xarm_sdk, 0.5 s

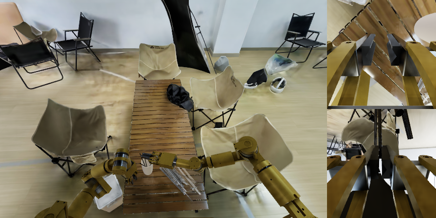R 488 177 236, 37 86 -34, -92 39 0, 3. L 360 242 150, 5 -3 -100, 80 -60 5, 20. Camera -76 70 1252, 70 -2 -71, -1 -100 2
right.set_servo_cartesian([488.2, 176.5, 236.5, -179.9, 69.8, -113.0])
right.set_gripper_position(32)
left.set_servo_cartesian([360.4, 241.8, 150.0, 176.9, -0.4, 53.0])
left.set_gripper_position(183)

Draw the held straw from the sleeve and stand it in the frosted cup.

right.set_servo_cartesian([488.8, 176.5, 237.1, -179.8, 69.9, -112.9])
right.set_gripper_position(333)
left.set_servo_cartesian([360.5, 241.8, 150.0, 176.8, -0.5, 53.0])
left.set_gripper_position(193)
